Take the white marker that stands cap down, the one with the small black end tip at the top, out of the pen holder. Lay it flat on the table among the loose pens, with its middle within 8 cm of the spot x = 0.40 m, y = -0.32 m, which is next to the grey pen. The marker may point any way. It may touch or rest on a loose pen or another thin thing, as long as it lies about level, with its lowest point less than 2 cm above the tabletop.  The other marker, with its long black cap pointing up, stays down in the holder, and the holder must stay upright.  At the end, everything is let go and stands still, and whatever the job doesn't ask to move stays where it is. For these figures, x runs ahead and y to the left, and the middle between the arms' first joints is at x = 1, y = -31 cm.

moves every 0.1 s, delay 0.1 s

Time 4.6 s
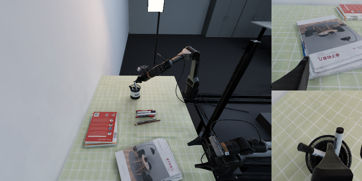C538 R503658482443569544572517568041 L567662333406533500500500600100

R484514512
R486511509500499502495
R487509507499499501495
R489508506499499501490
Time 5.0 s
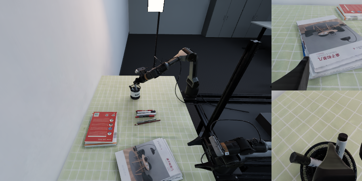C538 R499663486443568546572515568036 L567662333406533500500500600100

R490507505499499501492
R493504504499499501490
R496501502499499501490
R497499501499499501490
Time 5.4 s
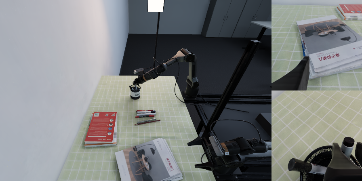C538 R497665487442568545571515568021 L567662333406533500500500600100

R498499500499499501490
R498499500499499501491
R498500501499499501493
R498500501499500501495
